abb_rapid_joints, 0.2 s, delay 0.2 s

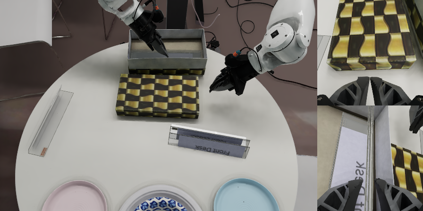R joints -29 -22 -8 -122 19 19 14, 352 -53 99, 35 61 -71, 90 -1 44, 13. L joints 40 -54 -33 -65 -10 5 -68, 487 94 79, 3 -64 -77, -99 6 -9, 0. Camera 964 -94 803, -50 1 -87, 2 100 0
T_ROB_R: MoveAbsJ [-28.8,-22.4,-7.8,-122.1,19.0,18.8,14.4], vmax, fine, tool0;
T_ROB_R: g_MoveTo 13.3;
T_ROB_L: MoveAbsJ [40.3,-53.8,-33.4,-65.0,-10.5,5.4,-68.1], vmax, fine, tool0;
T_ROB_L: g_MoveTo 0.0;

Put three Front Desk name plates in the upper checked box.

T_ROB_R: MoveAbsJ [-28.7,-21.3,-8.0,-123.1,19.0,18.9,14.9], vmax, fine, tool0;
T_ROB_R: g_MoveTo 13.0;
